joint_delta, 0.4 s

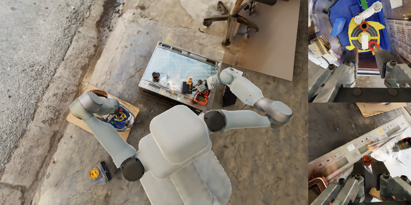R joints -140 26 83 109 9 32 -51, 261 -360 335, 28 60 -75, 90 9 42, 12. L joints 139 79 -39 -94 83 -14 -7, 404 211 168, 0 0 -100, 96 29 0, 25. Camera 23 89 1531, 23 -13 -96, -49 -87 0

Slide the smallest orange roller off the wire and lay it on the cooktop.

R483462511449641493420496 L500500500500500500500501
